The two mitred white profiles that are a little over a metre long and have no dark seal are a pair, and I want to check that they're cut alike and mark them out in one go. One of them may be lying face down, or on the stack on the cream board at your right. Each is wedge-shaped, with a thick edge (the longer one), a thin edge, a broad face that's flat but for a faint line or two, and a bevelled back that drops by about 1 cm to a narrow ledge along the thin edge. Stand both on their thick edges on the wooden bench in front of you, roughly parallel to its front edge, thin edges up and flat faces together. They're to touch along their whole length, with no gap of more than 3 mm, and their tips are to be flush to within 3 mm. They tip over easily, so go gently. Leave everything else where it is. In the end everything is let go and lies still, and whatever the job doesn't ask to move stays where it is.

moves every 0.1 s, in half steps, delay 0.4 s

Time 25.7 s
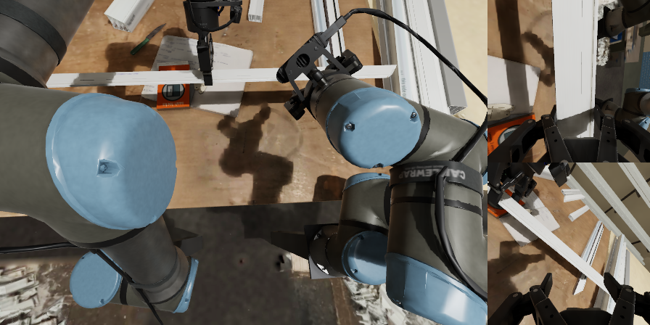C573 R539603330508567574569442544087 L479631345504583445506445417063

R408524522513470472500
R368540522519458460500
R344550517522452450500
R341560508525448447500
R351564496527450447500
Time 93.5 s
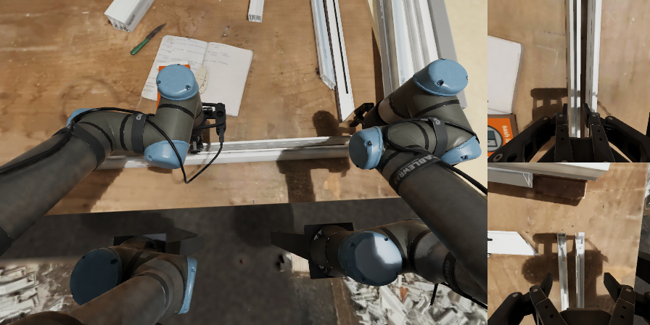C573 R593664318500600500506500400087 L468669317500600500508500400030

L501522496500500500522
L500522500500500500511
L500524500
L499526502
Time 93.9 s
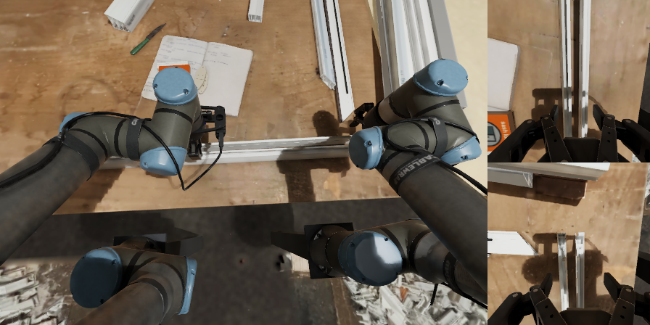C573 R593664318500600500506500400087 L468668312500600500508500400076

L500534500
L499532502
L500534500
L500522500
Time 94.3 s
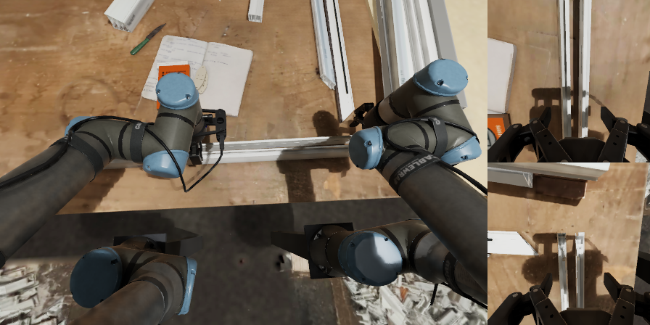C573 R593664318500600500506500400087 L469673312500600500508500400087

L500522500
L500524500
L500534500
L500534500
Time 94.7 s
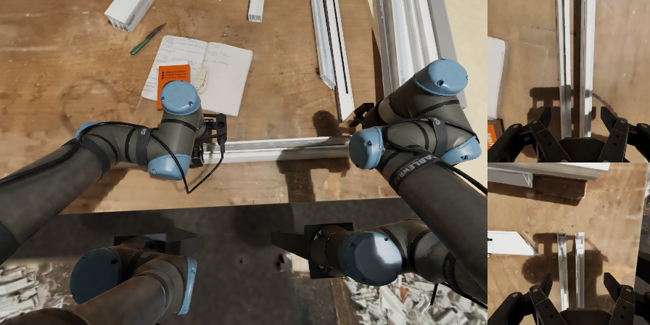C573 R593664318500600500506500400087 L469678312500600500508500400087

L500532500
L500518500500500500487
L500506500500500500487
L499496502500500500479
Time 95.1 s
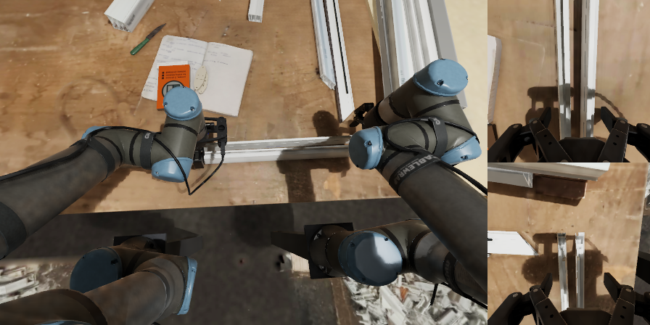C573 R593664318500600500506500400087 L469683312500600500508500400087

L499494502500500500490
L499492502500500500485
L499492502502500501492
L499494502502500501486
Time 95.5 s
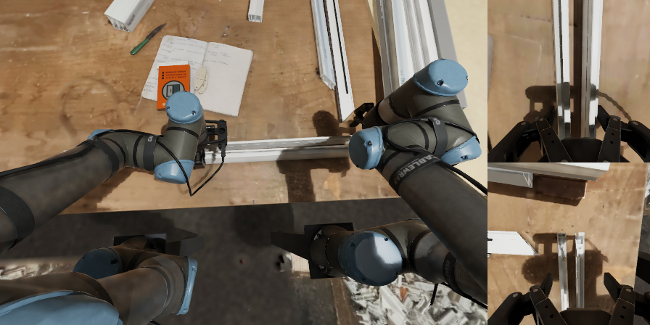C573 R593664318500600500506500400087 L469686312500600500508500400074

L499496502500500500492
L501496502501500498487
L500496500501500498493
L499498502500500500484
